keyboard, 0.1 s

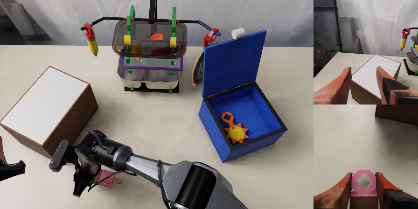R -200 794 228, -26 97 0, 26 7 96, 38. L -349 526 214, -19 17 97, 98 3 18, 39. Camera 849, 0 86 50, 100 0 0

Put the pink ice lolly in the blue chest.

R> d13 r3 w7 x12
